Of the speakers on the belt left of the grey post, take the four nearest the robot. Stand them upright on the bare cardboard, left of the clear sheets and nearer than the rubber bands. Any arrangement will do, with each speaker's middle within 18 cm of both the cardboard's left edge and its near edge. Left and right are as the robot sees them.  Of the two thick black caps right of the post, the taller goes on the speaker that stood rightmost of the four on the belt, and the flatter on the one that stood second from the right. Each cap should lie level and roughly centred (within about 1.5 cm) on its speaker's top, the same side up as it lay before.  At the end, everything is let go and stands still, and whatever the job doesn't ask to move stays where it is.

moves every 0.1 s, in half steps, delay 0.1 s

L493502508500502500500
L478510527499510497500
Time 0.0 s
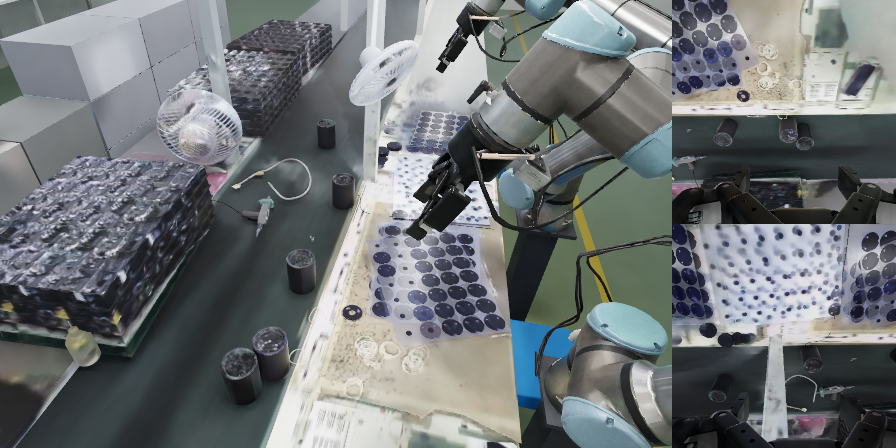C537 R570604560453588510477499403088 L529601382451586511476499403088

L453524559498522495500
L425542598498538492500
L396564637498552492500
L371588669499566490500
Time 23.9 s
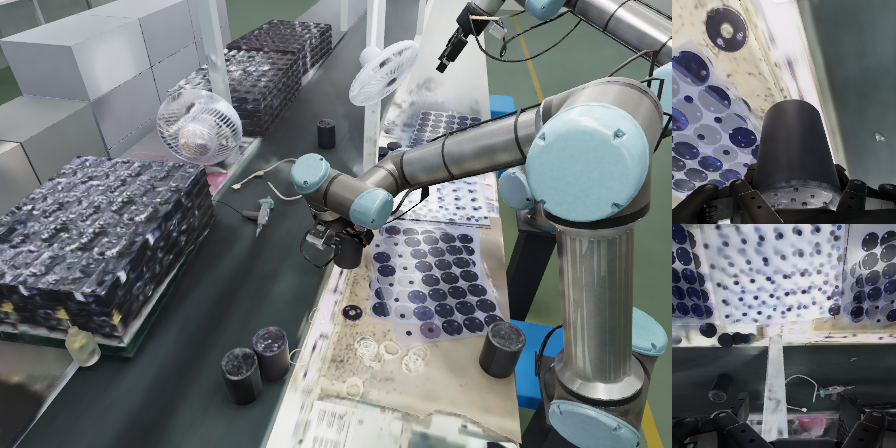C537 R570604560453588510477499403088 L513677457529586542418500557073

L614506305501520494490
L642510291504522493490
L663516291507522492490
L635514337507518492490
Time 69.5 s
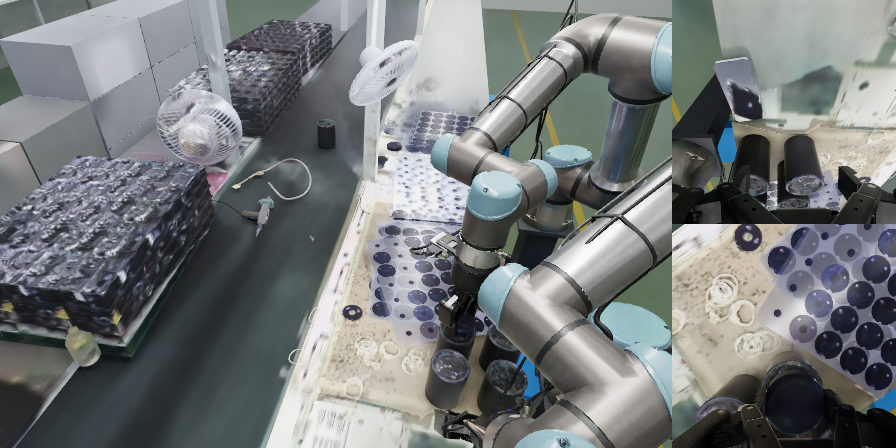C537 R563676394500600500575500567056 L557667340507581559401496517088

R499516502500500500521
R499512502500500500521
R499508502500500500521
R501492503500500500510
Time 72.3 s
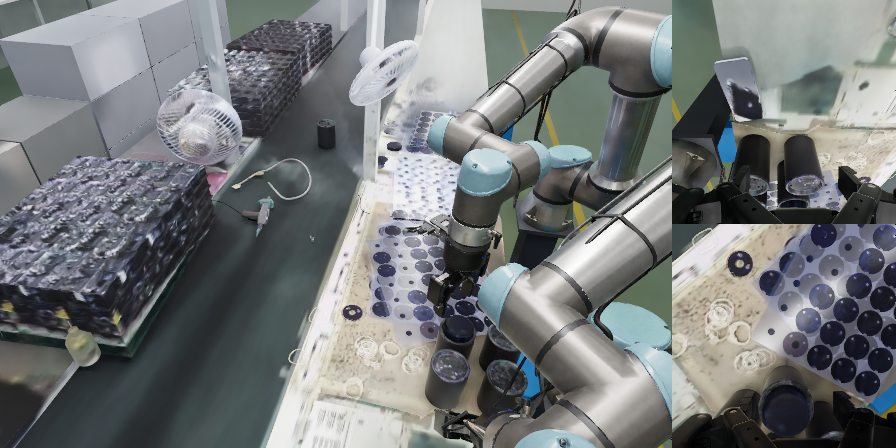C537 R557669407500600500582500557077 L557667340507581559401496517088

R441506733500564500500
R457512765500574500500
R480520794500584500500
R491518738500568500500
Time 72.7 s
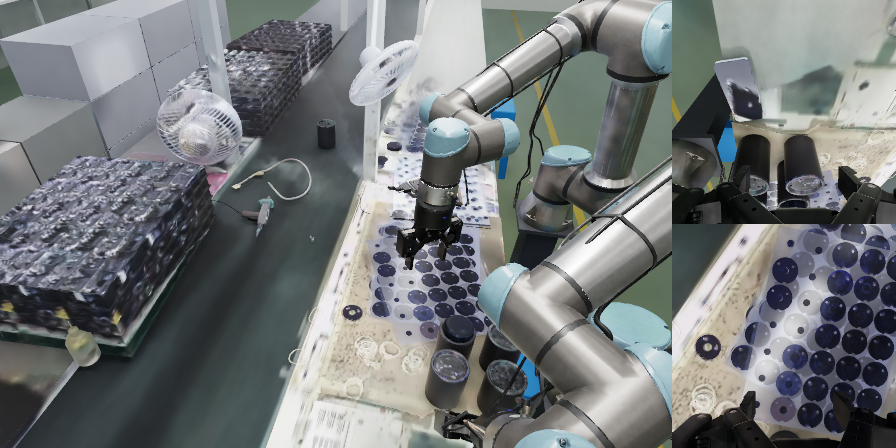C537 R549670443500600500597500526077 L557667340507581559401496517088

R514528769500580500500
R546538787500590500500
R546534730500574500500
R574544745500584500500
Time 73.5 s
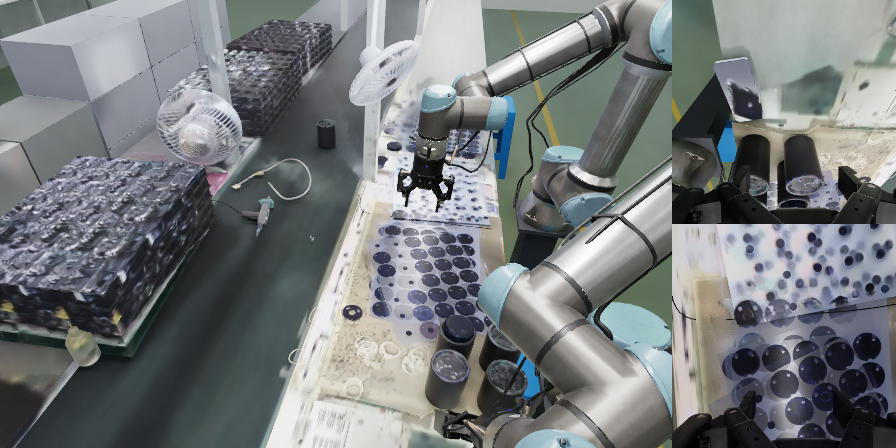C537 R561678498500600500593500464077 L557667340507581559401496517088

R642576664500588500500
R645580646500588500500
R639578617500580500500
R617568586500568500500
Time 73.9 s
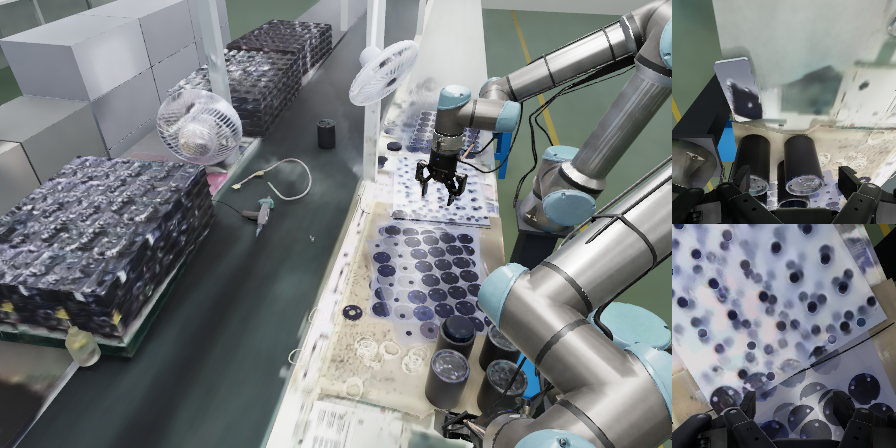C537 R577686517500600500574500433077 L557667340507581559401496517088

R590554557500550500500
R558536535500532500500
R533522519500518500500
R518512508500510500500
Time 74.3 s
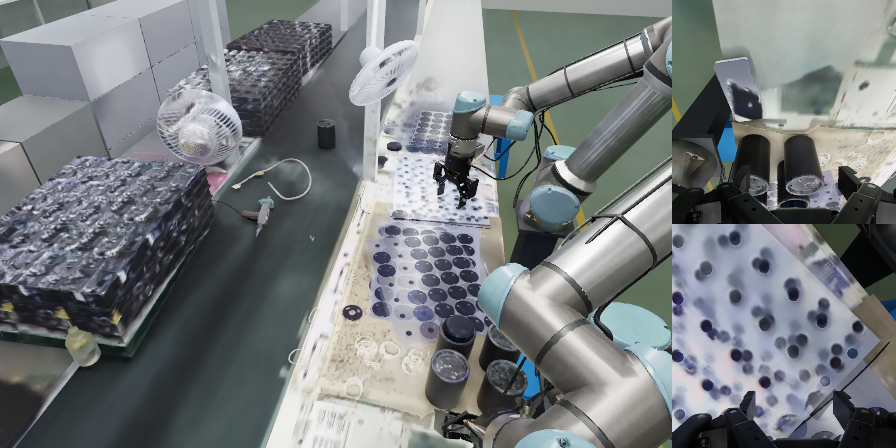C537 R587692524500600500560500420077 L557667340507581559401496517088

R510506503
R506504501
R503504499
R502502501
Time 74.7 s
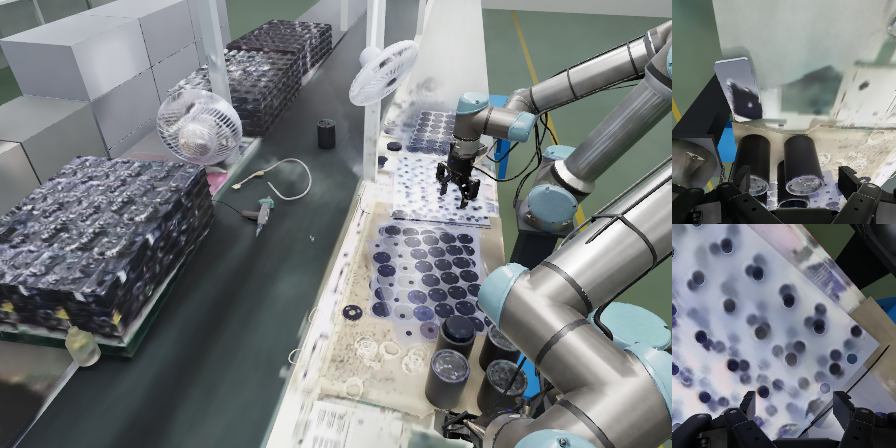C537 R588693525500600500558500418077 L557667340507581559401496517088

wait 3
R490496510500502500500
R464484540500512500500
R427470590500526500500
R384456653500542500500
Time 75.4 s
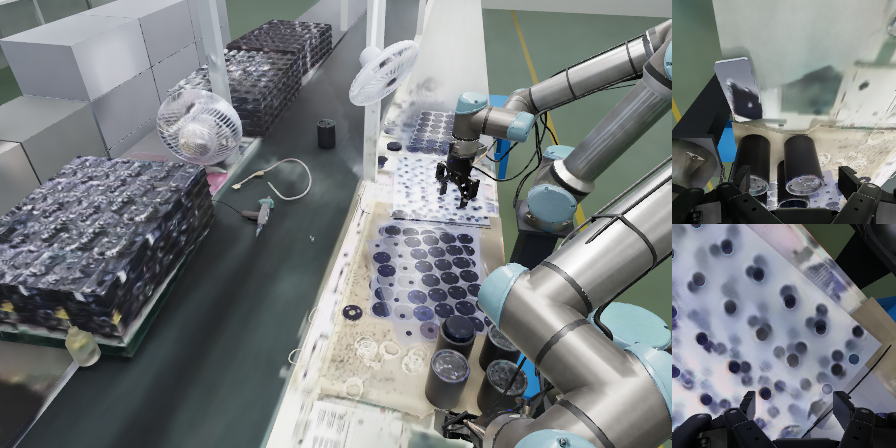C537 R586692527500600500556500417077 L557667340507581559401496517088

R354450721500558500500
R379460691500548500500
R371468742500558500500
R410482686500542500500
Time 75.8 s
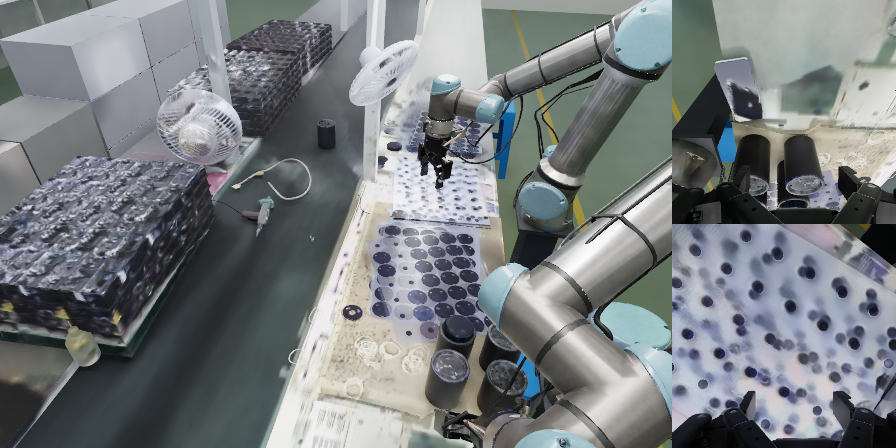C537 R568686553500600500534500406077 L557667340507581559401496517088

R405492743500554500500
R431498688500540500500
R429510749500552500500
R451510695500540500500
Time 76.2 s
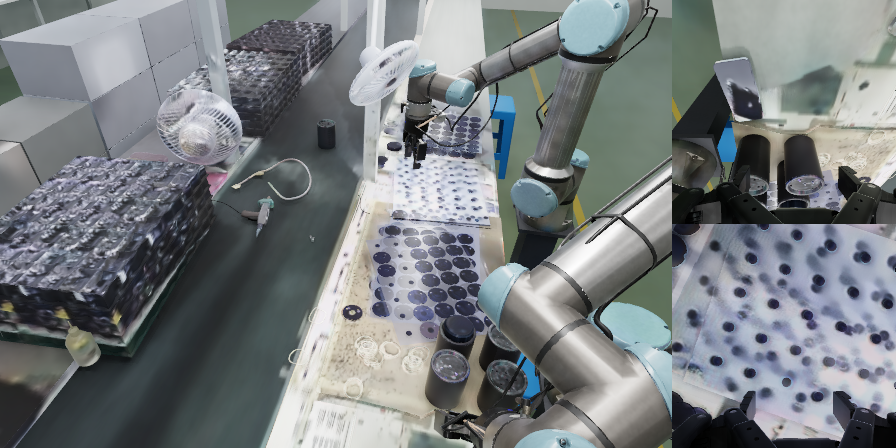C537 R559686579500600500515500401077 L557667340507581559401496517088

R455524748500550500500
R471540782500556500500
R480536732500546500500
R495546742500548500500
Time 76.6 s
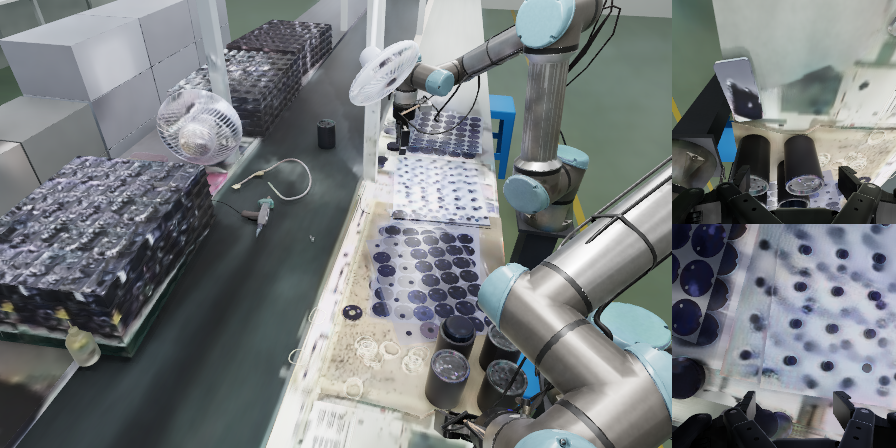C537 R554689608500600500495500400077 L557667340507581559401496517088

R508550720500542500500
R513544681500534500500
R513534629500524500500
R509520578500514500500
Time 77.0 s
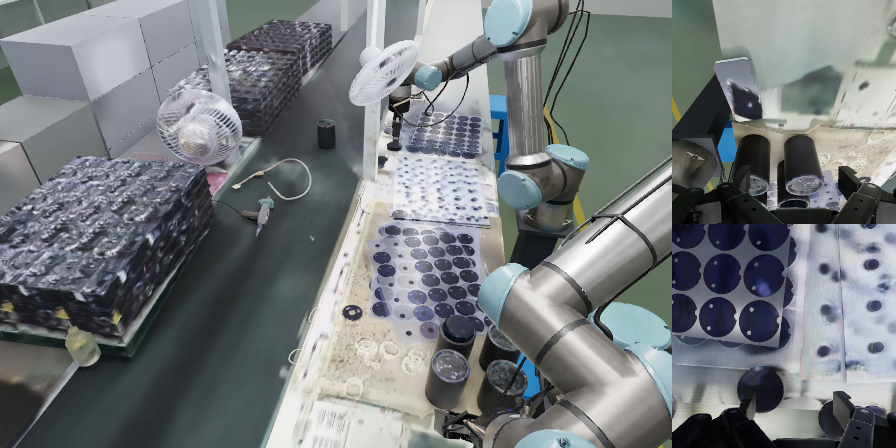C537 R555694629500600500481500402077 L557667340507581559401496517088

R504510541500508500500
R500504521
R500502509
R500500504
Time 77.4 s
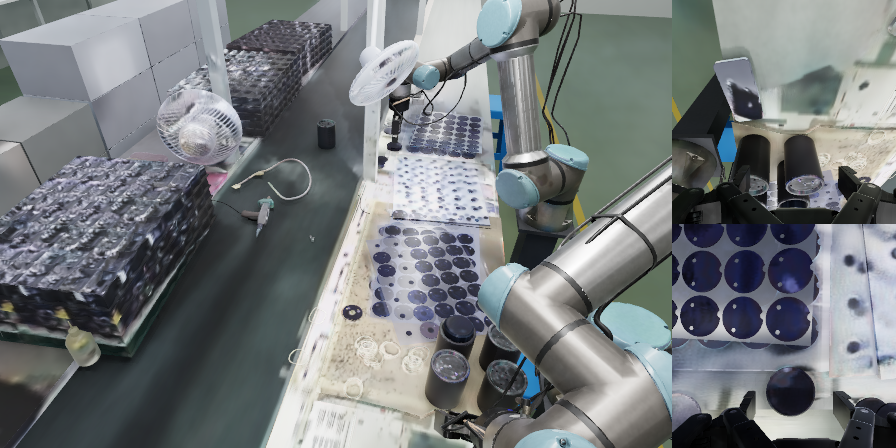C537 R556696634500600500478500403077 L557667340507581559401496517088

hold
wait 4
R498512499
R498524499
R498536499
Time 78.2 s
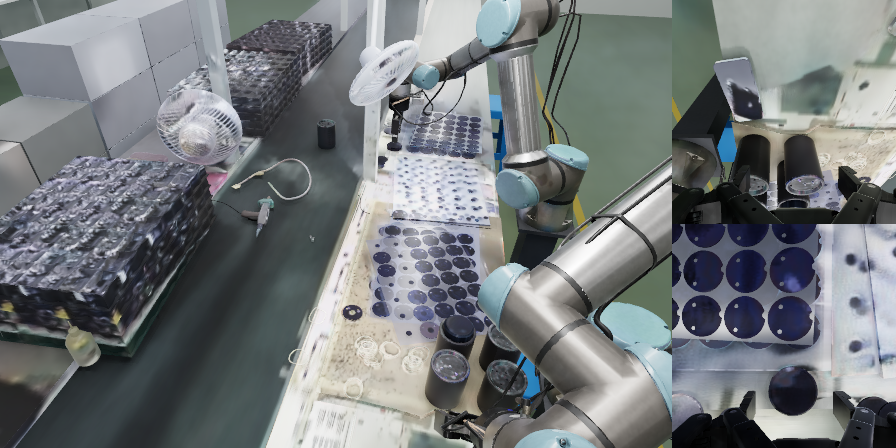C537 R556696635500600500477500403077 L557667340507581559401496517088

R499542497
R499542497
R499538497
R499534497
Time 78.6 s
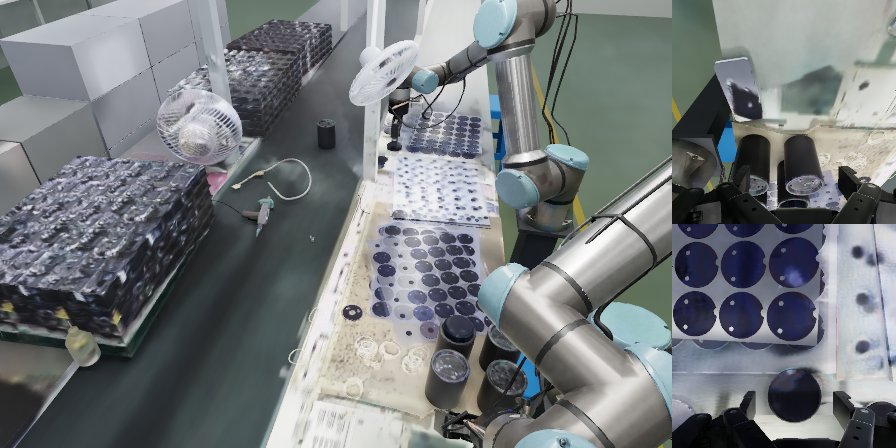C537 R556701635500600500477500403077 L557667340507581559401496517088

R499528497
R499520497
R499514497500500500469
R499508497500500500469
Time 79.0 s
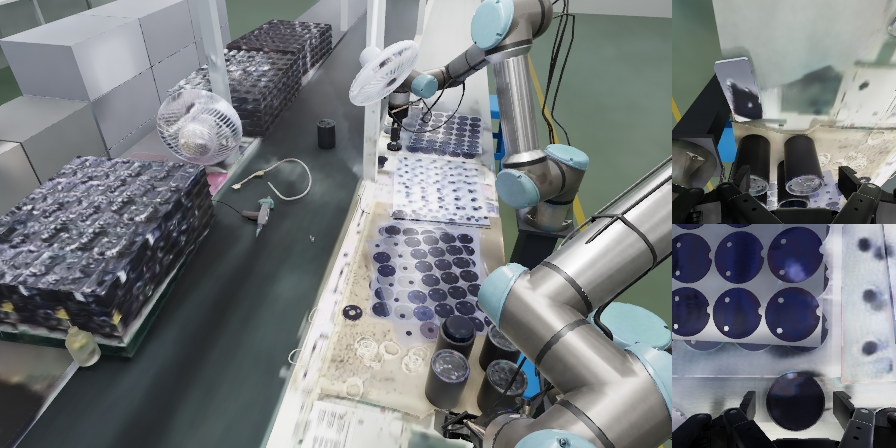C537 R556704635500600500477500403077 L557667340507581559401496517088

R499506497500500500469
R499504497
R499492497500500500484
R499480497500500500489
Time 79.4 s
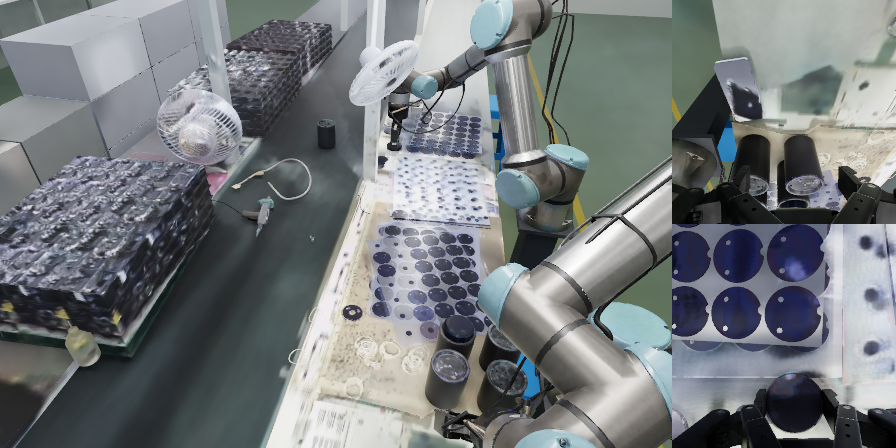C537 R556704635500600500477500403057 L557667340507581559401496517088

R499468497500500500489
R499456497500500500489
R497448501
R497448501
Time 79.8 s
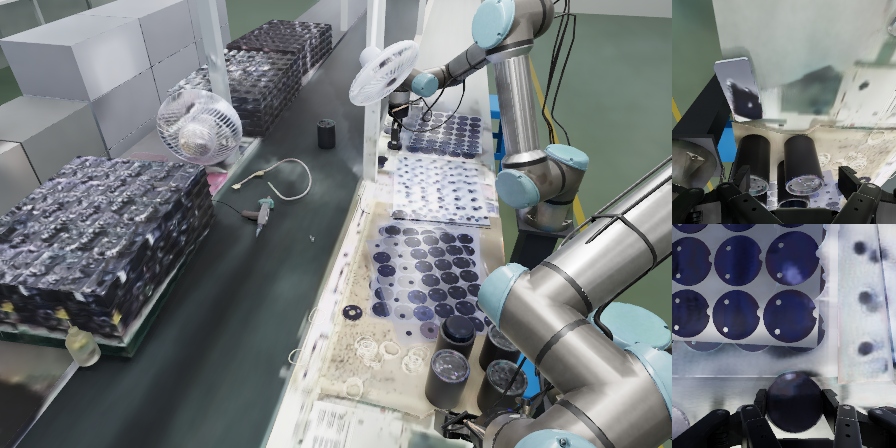C537 R556700634500600500477500403057 L557667340507581559401496517088

R497458501
R499470502
R499480502
R499488502
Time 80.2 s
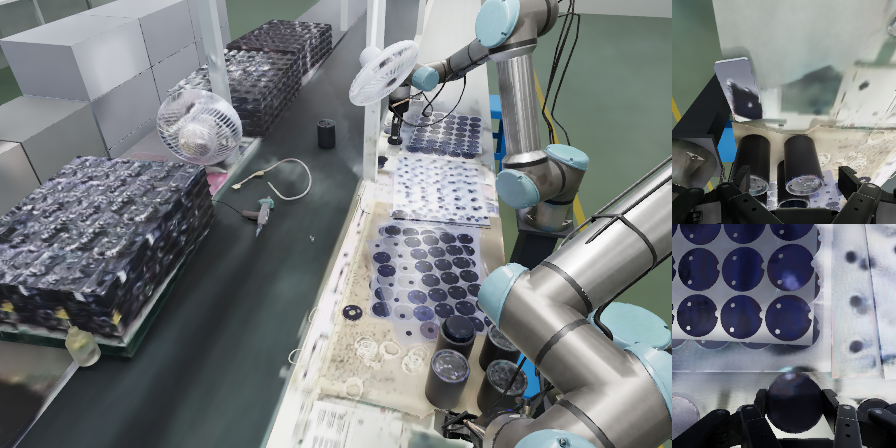C537 R556697634500600500477500403057 L557667340507581559401496517088

R499492502
R499492502
R499494502
R499496502
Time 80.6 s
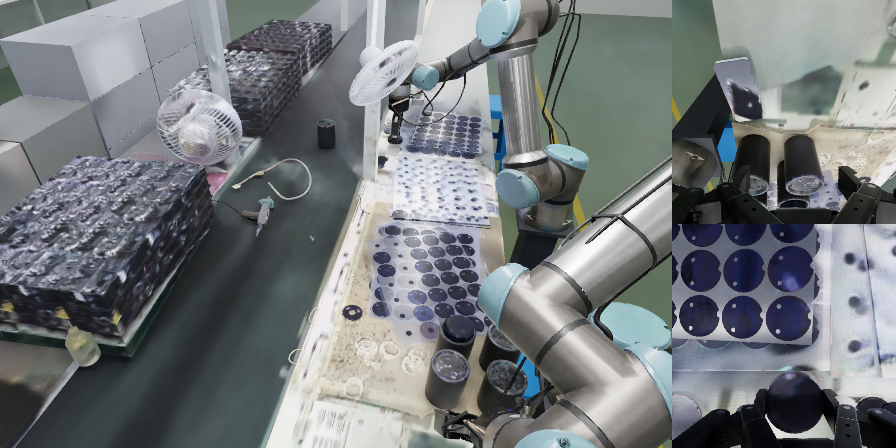C537 R555696634500600500477500403057 L557667340507581559401496517088

hold
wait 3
R498496483500496500490
R493482434500488500490
R490464362500476500490
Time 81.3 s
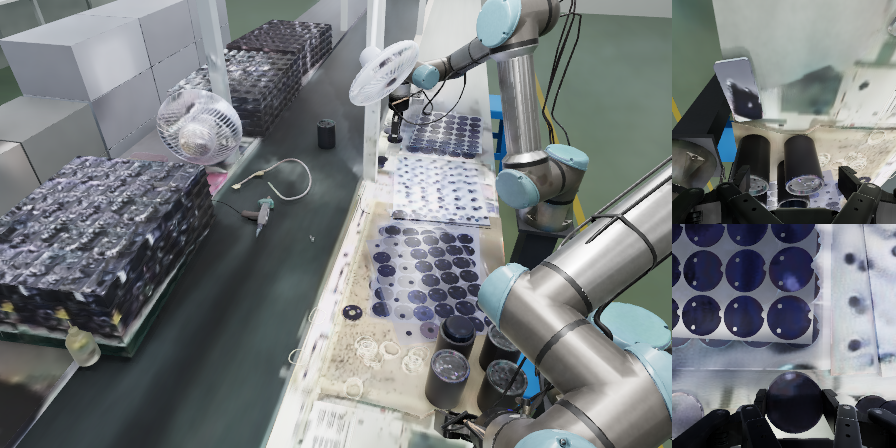C537 R555695634500600500478500402057 L557667340507581559401496517088

R495450280500462500490
R498456304500466500490
R514454249500456500490
R539460205500446500490
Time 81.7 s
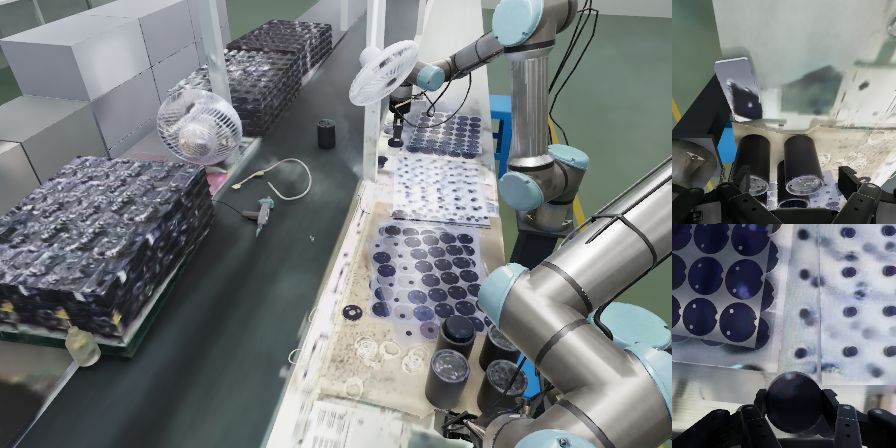C537 R555689607500600500494500400057 L557667340507581559401496517088

R538472256500456500490
R566480218500448500490
R556492293500460500490
R583502262498454499490
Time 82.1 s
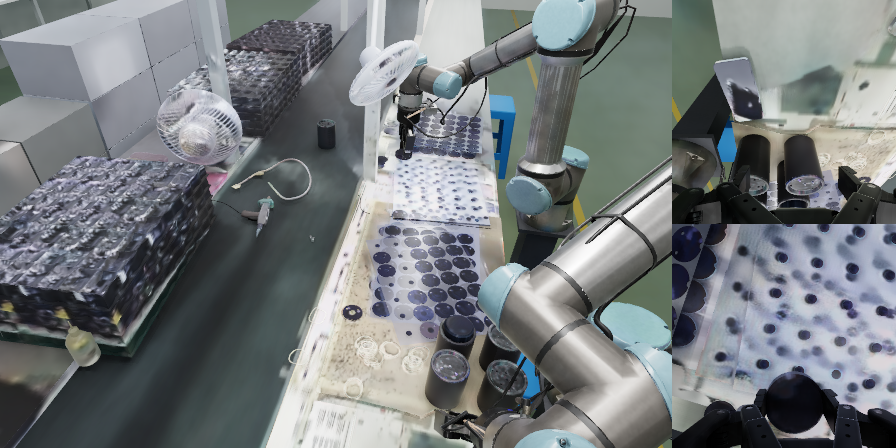C537 R560685576500600500514500401057 L557667340507581559401496517088

R606516250498448499490
R592516299498458499490
R605526300500456500490
R604532327500462500490
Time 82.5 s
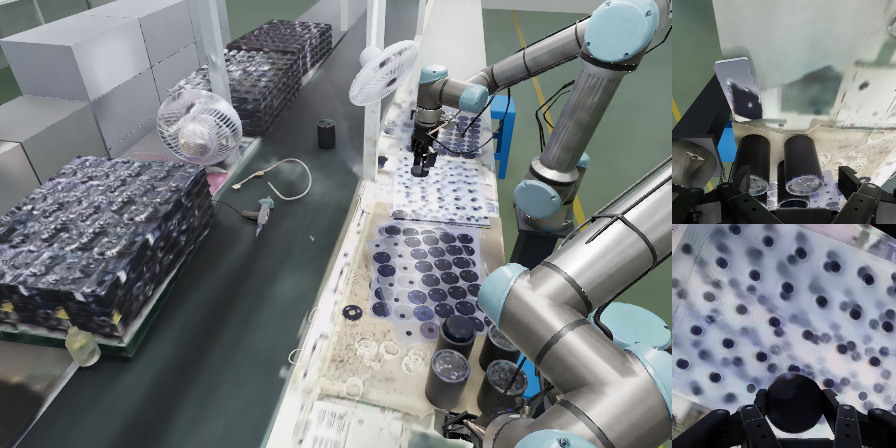C537 R570686552500600500531500405057 L557667340507581559401496517088

R591532358500468500490
R566526402500478500490
R542518441500486500490
R522510469500492500490
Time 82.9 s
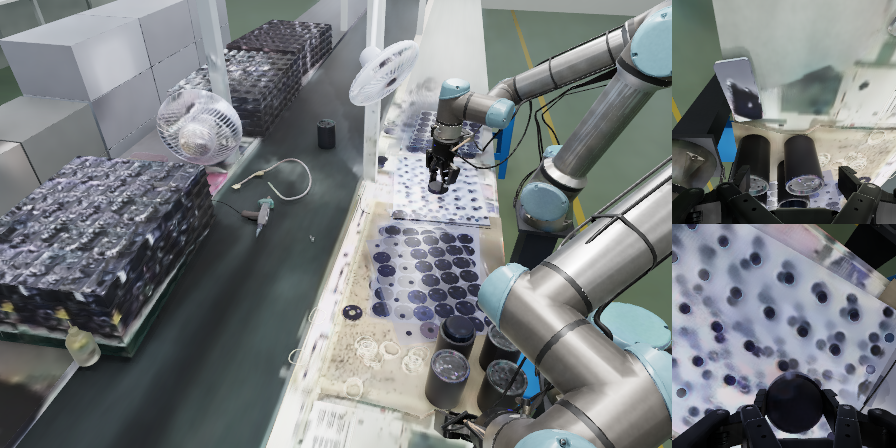C537 R580689536500600500542500409057 L557667340507581559401496517088

R512506484
R505504491
R503504495
hold
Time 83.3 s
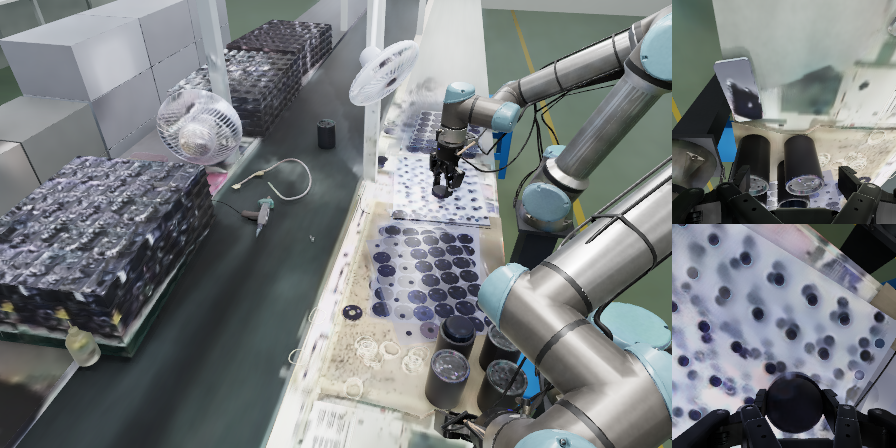C537 R581690535500600500544500410057 L557667340507581559401496517088

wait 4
R497498498500498500490
R485492489500490500490
R468484471500480500490
R446474449500464500490
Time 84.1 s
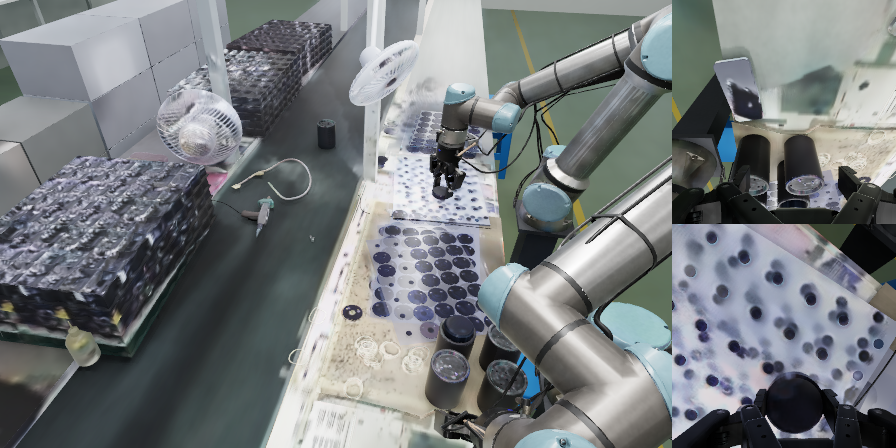C537 R580690533500600500547500412057 L557667340507581559401496517088

R426466420500450500490
R409458387500436500490
R398452354500422500490
R392448316500410500490
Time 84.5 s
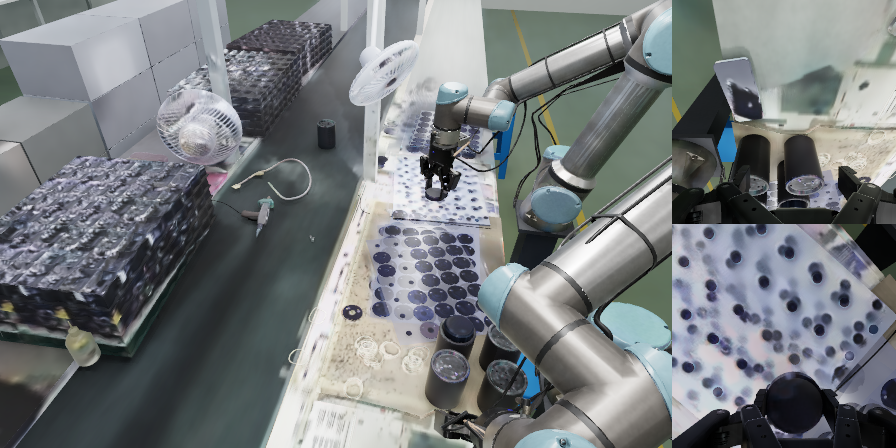C537 R570685521500600500567500426057 L557667340507581559401496517088

R395446278500400500490
R421458318500422500490
R432460290500416500490
R447462259500412500490
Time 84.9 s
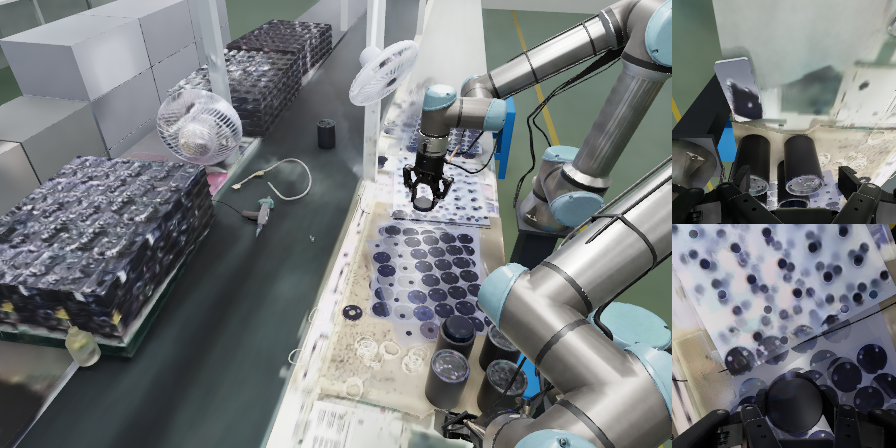C537 R560680500500600500588500452057 L557667340507581559401496517088

R464470303500430500490
R478468265500420500490
R500470234500412500490
R505476283500430500490
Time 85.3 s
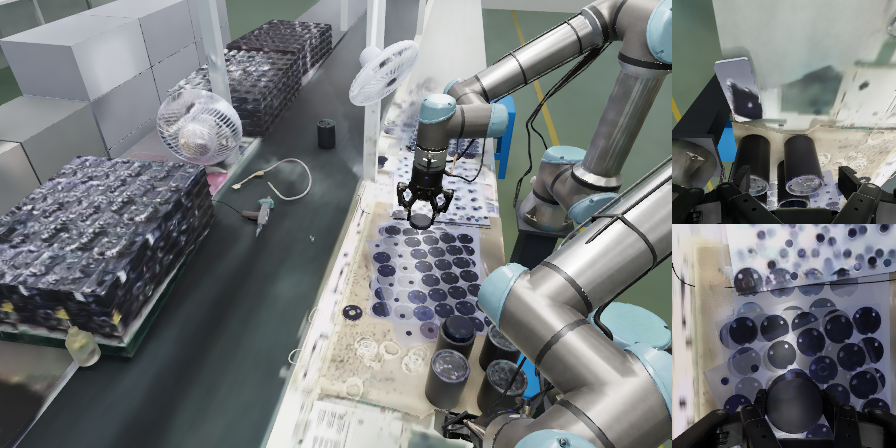C537 R555676469500600500599500488057 L557667340507581559401496517088

R528476250500420500490
R555478230500416500490
R550484283500432500490
R576486263500428500490
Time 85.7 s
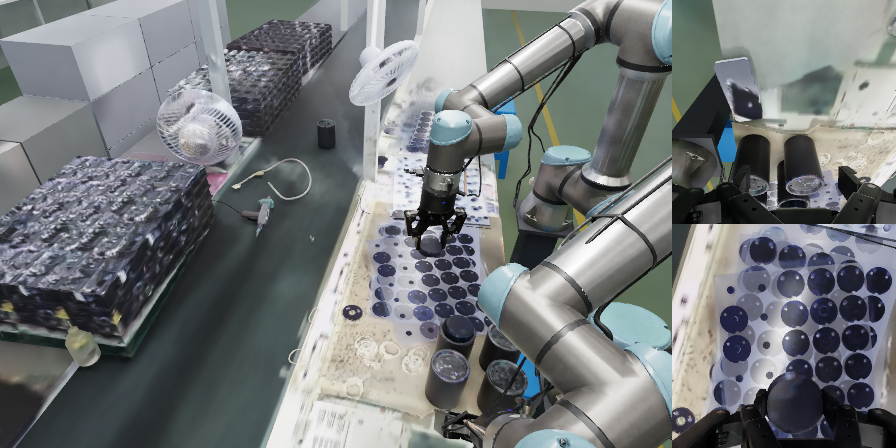C537 R559673440500600500598500520057 L557667340507581559401496517088

R598488259500426500490
R583490310500442500490
R600492304500440500490
R612494313500442500490
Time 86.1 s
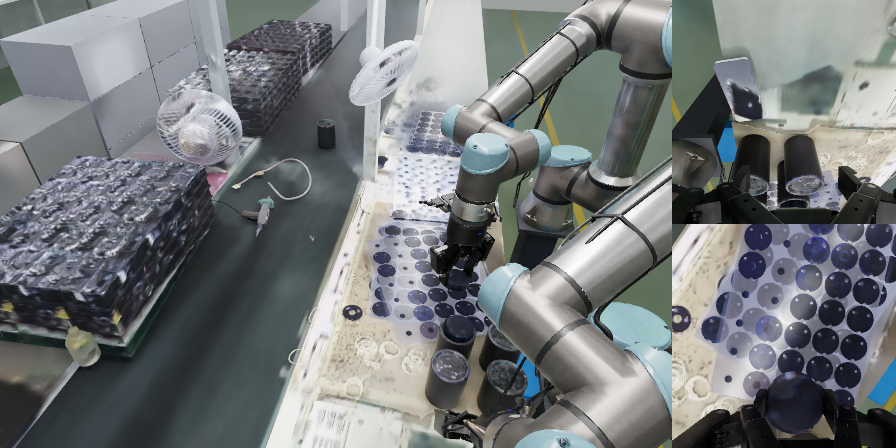C537 R570672415500600500589500545057 L557667340507581559401496517088

R619494321500444500490
R613496343500450500490
R591496379500460500490
R562498422500474500490
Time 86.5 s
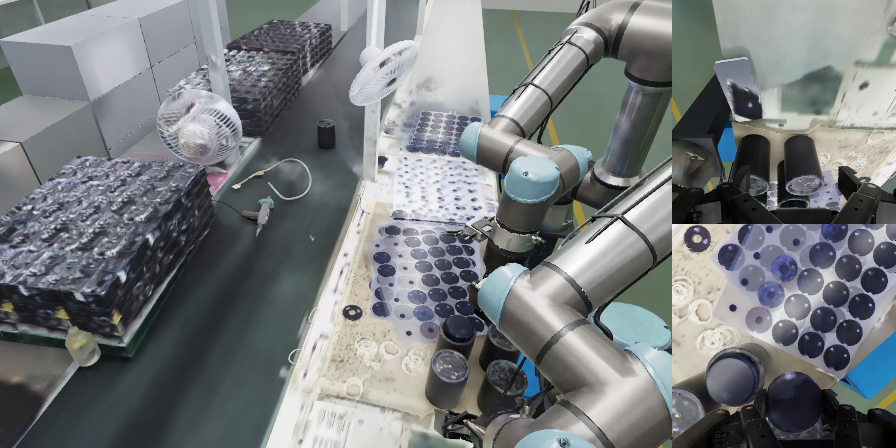C537 R582672397500600500579500562057 L557667340507581559401496517088

R537498454500484500490
R518498476500492500490
R509498489
R503498495
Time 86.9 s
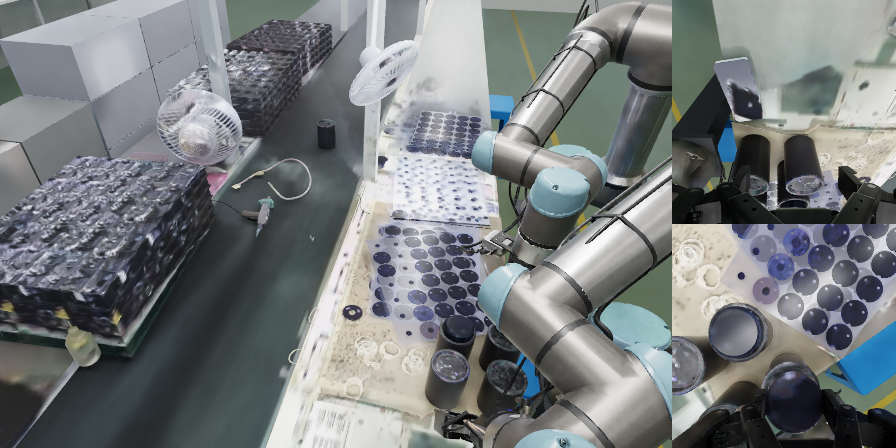C537 R586672392500600500575500567057 L557667340507581559401496517088

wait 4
R500512500
R500522500
R498532499
R499532502
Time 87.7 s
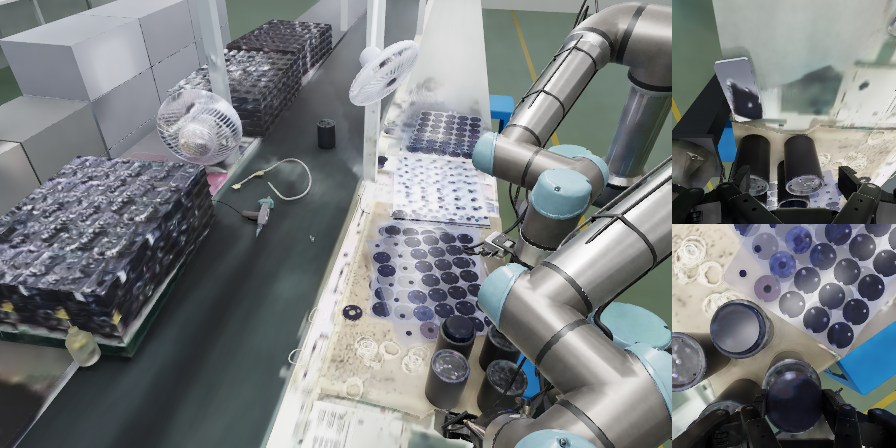C537 R586673391500600500574500567057 L557667340507581559401496517088

R499530502
R499526502
R499520502500500500521
R499516502500500500521
